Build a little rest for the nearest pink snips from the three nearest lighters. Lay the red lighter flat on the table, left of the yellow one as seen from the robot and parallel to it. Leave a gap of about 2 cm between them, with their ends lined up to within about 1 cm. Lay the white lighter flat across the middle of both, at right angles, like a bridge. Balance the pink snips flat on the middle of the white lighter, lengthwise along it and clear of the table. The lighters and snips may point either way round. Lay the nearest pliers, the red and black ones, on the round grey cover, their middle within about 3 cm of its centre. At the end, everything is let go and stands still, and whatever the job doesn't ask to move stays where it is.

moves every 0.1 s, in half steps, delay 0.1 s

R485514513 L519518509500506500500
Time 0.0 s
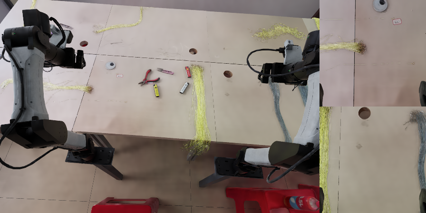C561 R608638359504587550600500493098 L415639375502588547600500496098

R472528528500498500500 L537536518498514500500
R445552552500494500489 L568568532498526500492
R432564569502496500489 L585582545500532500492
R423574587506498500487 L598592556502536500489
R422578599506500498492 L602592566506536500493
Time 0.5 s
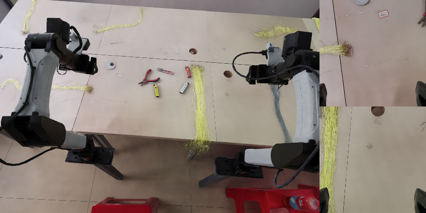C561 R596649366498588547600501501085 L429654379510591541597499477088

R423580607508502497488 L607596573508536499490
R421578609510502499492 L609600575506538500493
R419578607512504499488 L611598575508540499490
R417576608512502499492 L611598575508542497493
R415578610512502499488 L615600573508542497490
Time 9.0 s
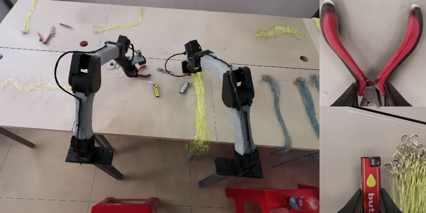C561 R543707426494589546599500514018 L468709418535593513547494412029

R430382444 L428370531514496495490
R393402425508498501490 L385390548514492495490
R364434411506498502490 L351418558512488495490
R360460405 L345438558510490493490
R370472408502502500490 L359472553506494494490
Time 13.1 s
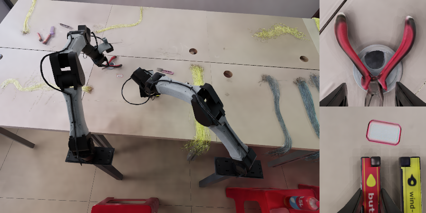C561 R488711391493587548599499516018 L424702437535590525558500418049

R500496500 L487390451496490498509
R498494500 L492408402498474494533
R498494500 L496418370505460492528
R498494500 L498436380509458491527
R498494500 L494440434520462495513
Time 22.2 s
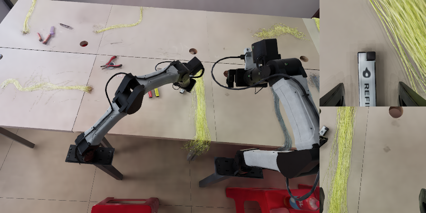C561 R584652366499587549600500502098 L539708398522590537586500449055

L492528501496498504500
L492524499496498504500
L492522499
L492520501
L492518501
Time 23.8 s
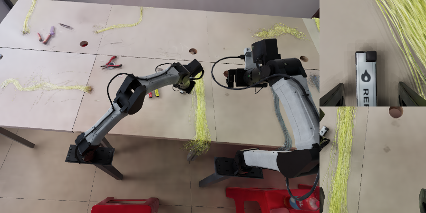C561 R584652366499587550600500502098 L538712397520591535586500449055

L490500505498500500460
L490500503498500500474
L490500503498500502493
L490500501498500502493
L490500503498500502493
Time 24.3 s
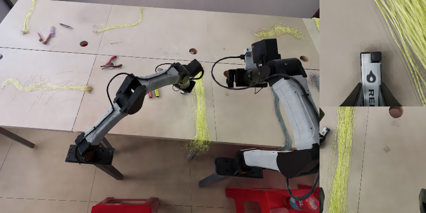C561 R584652366499587550600500502098 L538712397521591536586500449018

L490484503
L490466503
R485512513502492500500 L488438499
R470524528504482500500 L492410497
R441546554508466501492 L490388495502502496490
R416570572508450501492 L483376489502506496490
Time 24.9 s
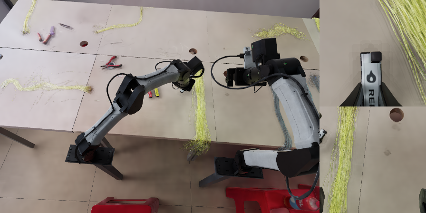C561 R582654369497586552600500506095 L537705397518592534586502450017

R397580587510438501489 L445390486502530496504
R388578597514434503493 L413394486504554494500
R382574602518430507490 L385402489505574488500
R380572602519428509493 L394406509511586477490
R378572600519426509490 L406436510512596475490
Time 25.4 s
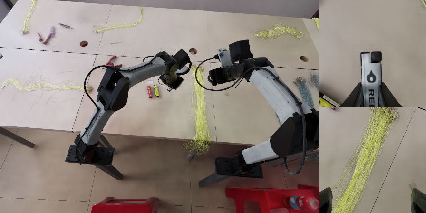C561 R564671387477584549591501541078 L514696392521595522571501430017

R376568596519426511493 L412464500513604477504
R372556598521426513490 L425496491511600481500
R372548598523424517493 L435512488511594481500
R372550594521424517490 L476514494513570481490
R373558586517424517493 L506512498515550481490
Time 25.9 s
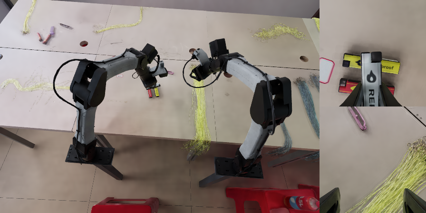C561 R544688408454579540567502574062 L491703390531595505531495405017

R378560572513426515491 L528502504515532479504
R384560560509430515495 L533502510513520481500
R408550530503440512495 L531500510511514483500
R426542509497452510500 L529500508509510485490
R455530481490466507500 L524502504505508488490
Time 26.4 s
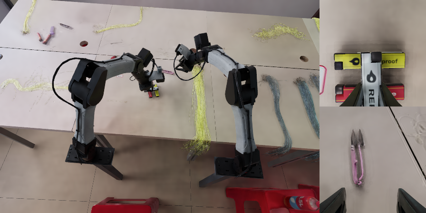C561 R526698427436572528537496593052 L492707391536593506521498402017

R470518468490478505500 L522504503503506490504
R479516461488484503500 L522500503503506490500
R482514465490488501500 L520498501501506492500
R484514469490490501500 L520496501501506492490
R482512471490492503500 L520494501501506492490
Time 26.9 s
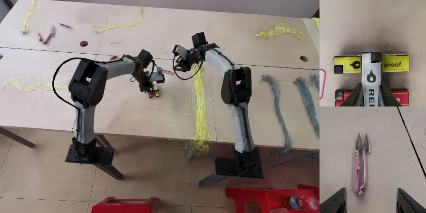C561 R524699426434571523531497595052 L492708391537593507520499402017

R484512475492494503500 L518494501501506492504
R491510483494496500500 L518494501499506492500
R497510488 L516494501500506494490
R502504496 L512494501500504494490
R504504500 L510490503502502496504
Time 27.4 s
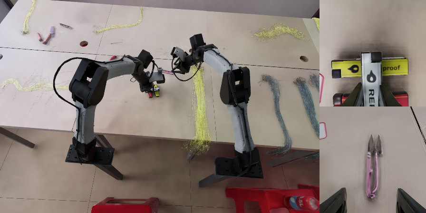C561 R522700423432571519528501596052 L493709391539592506519498402017

R502502502 L508490505
R502502502 L506490506
L504492504502500498490
L502496502
hold
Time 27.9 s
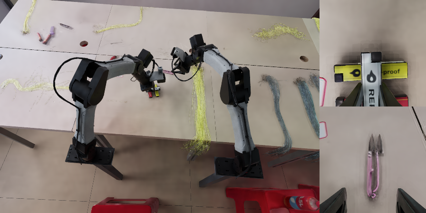C561 R522700423432571519528501596052 L494708391541591506518498402018

L500498500500500500504
hold
L500498500500500500490
R486510507 L500498500500500500529
R473518510500502500500 L500498500500500500529
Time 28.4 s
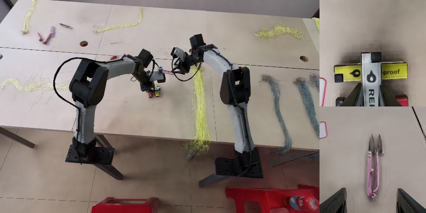C561 R522700423432571519528501596052 L494708391541591506518498402025

R457528515 L500498500500500500521
R447530517500506500500
R451530519502506500500 L498484498
R463526520504508500500 L498468498
R479520521506508500500 L496444498
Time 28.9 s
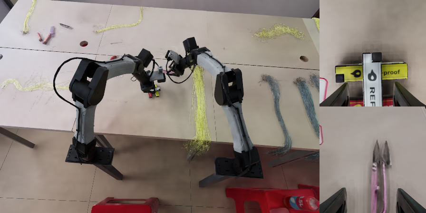C561 R514707423432572516527504596052 L495707392541591506518498402045

R487518523506508500500 L492424497
R491516521506506500500 L471406490500494500505
R491522519506506500500 L453390483502488500505
R491516515504504500500 L416392473502472498518
R493508512506504500500 L382404474502456496516
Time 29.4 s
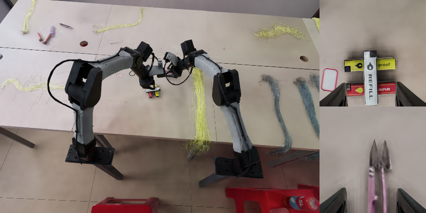C561 R512711425432571518529503596052 L492692390542590508520500402057

R493504510 L354424469500442496524
R495504510 L347440464498438496516
R494506506 L362448467500440496521
R494506506 L372454470500442498513
R496506506 L396466477498452500512
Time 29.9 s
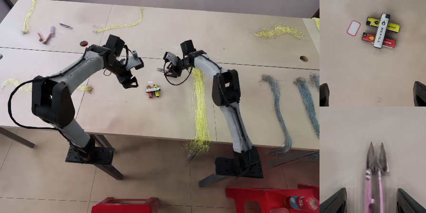C561 R512711426432571519529502596052 L468677386542588524549500413089

R498508504 L419480481496462500506
R502508502 L447500485494476502500
R502504502 L467510486494484504500
L479512487496490504500
L481508491498490504500
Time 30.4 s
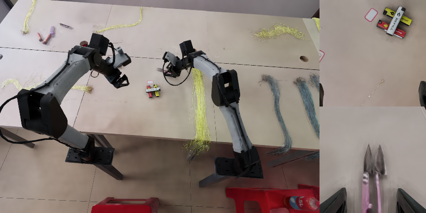C561 R511711426433571521530500595052 L458672384539587530562499422097

L481506491498492504500
L482504493500492504500
L484502495500492504500
L488502497500494502500
L492502501
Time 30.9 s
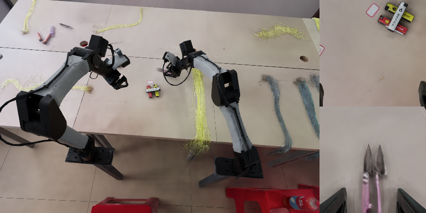C561 R511711426433571521530500595052 L456673383537588531565500424097

L496504500
hold
hold
hold
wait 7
R502502498498500500460
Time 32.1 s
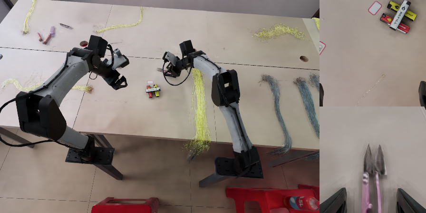C561 R511711426433571521530500595052 L456673383536588531566500424097

R502502498498500500460
R502504498498500498475
R502504500498500498493
R502504500500500498493
R502504500500500498494
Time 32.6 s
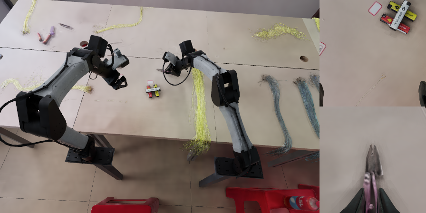C561 R511711426432571520530501595015 L456673383536588531566500424097

R504486498
R504470498
R512442495
R518412495
R522382495
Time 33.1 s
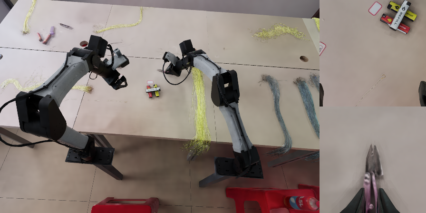C561 R512711424435574517530505595015 L456673383536588531566500424097

R524352494510498505490
R509352457512482507490
R489354421517468511490
R462380376517452513490
R440412354515440515490
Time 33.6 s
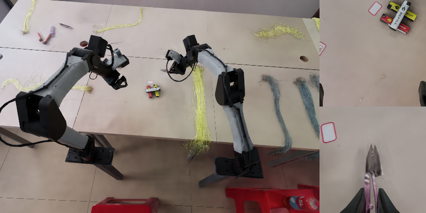C561 R517701417436576511525507597015 L456673383536588531566500424097

R424446351513436515490
R421468359513438517490
R441470390513450517490
R455460423515462519490
R468438468517476521490
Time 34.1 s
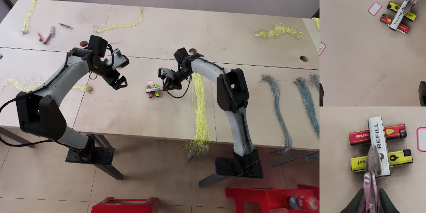C561 R507705388437576486490510599015 L456673383536588531565500424097

R475432490517486521490
R478428499515490519490
R478430499513492519490
R480430497513494517490
R480430499511494517490
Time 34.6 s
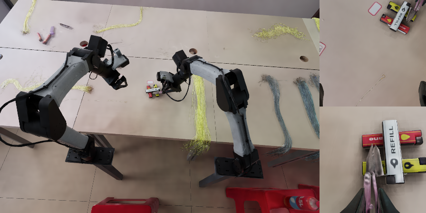C561 R506705386436575485486508599015 L456673383536588531565500424097

R482436499511496515490
R484452499509496511490
R490476499505498508490
R496498498
R502508500
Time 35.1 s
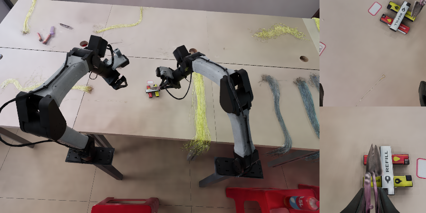C561 R503696386430570488483500599014 L456673383536588531565500424097

R504510500
R504510500
R504508500
R504508500
R502506502
R502506502
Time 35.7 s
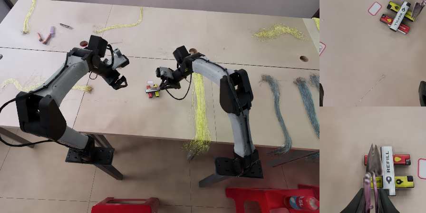C561 R503696386430570487483501599014 L456673383536588531565500424098

R502504502
R502504502
R502504502
R502504502
R502504502
R502504502
R502504502
hold
R483510509500498498490
R465516516
R448522525500494498490
R439530520498492496490
R454536507496494494490
R476536498494496494490
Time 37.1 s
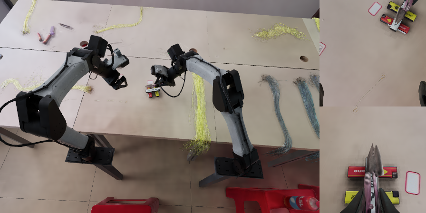C561 R496698391429570487480498598014 L456673383536588531565500424098

R495532492494500494490
R498526498
R498526500
R498530500
R498530498
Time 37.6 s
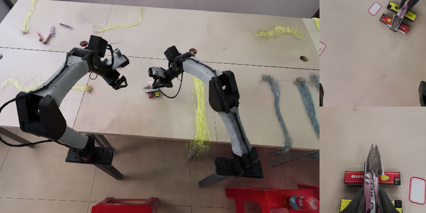C561 R494702391430570485479499598014 L456673383536588531565500424098

R498528498
R500526498
R500526496496500496490
R500524496496500496490
R500524496496500494490
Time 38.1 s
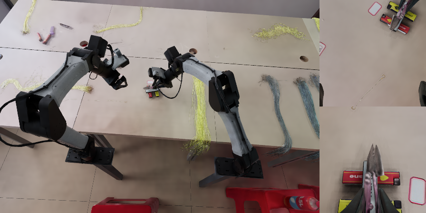C561 R494702391430570486479499598014 L456673383536588531565500424098

R500520496
R500510498
R498498498
R498494498
R498494498
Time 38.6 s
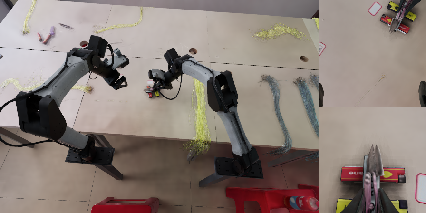C561 R494706391431571484479501598014 L456673383536588531565500424098

R498494500
R498494502
R500496502
hold
hold
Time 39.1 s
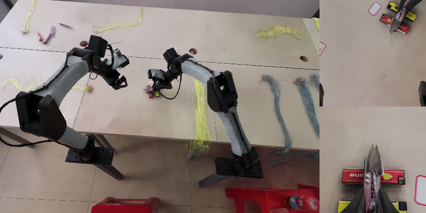C561 R494705391432571484479501598014 L456673383536588531565500424098

hold
R502500500500500502514
R500500500500500502509
R502502500500500502534
R500500500500500502525
R500498500500500502515
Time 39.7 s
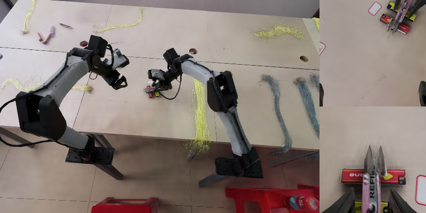C561 R494706390432572484479502598049 L456673383536588531565500424098

R500494502
R500494502
R500494502
R500494500
R500494500
R500478500
R498464498
R504438500
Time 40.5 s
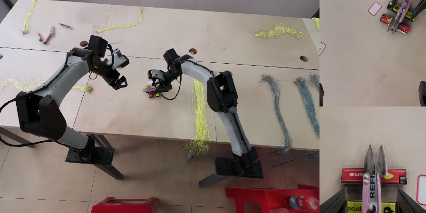C561 R494706390432571484479502598050 L456673383536588531565500424098

R510414503
R520396507
R530386504
R560384502502500500517
R584384499502500500517
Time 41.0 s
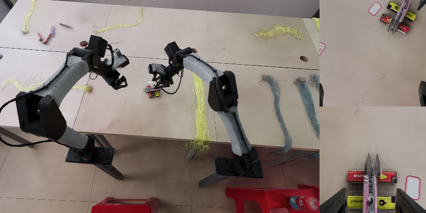C561 R496693393431571485480502598058 L456673383536588531565500424098

R608400493500498500531
R616414493502496502522
R595436488502494502521
R573454481502492502510
R539472477500492500506
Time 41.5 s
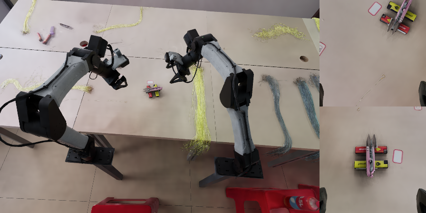C561 R515680396431571488483500599095 L456673383536588531565500424098

R514480475498492500500
R505482480500494500500
R503482484
R501480486
R501480486
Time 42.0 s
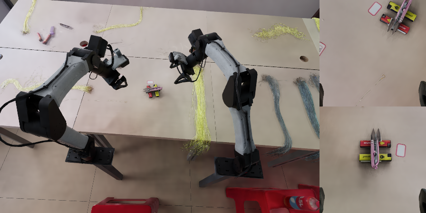C561 R518680394431571486481501598098 L456673383536588531565500424098

R501480488
R499484490
R500492494
hold
R498506498
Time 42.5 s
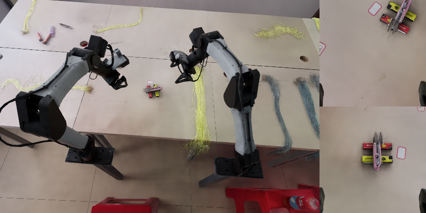C561 R519677393431571486480500598098 L456673383536588531565500424098

R498506500
R498506500
R498504500
R498504500
R498504502
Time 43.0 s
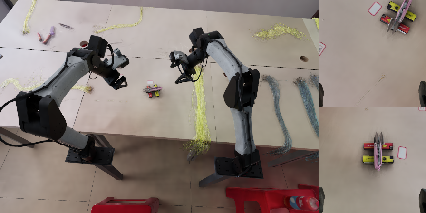C561 R519677392431571486480500598098 L456673383536588531565500424098

R498504502
R500504502
R500504502
R500504502
R500504502
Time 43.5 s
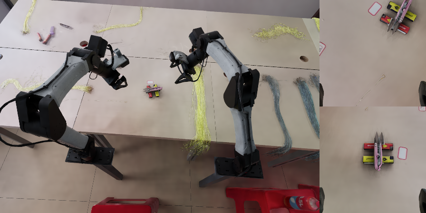C561 R519677392431571485480500598098 L456673383536588531565500424098

R500504502
R500504502
R500504502
R500504502
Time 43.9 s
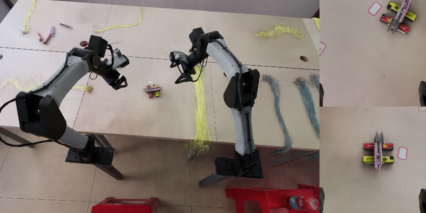C561 R519677392431571485480500598098 L456673383536588531565500424098

done
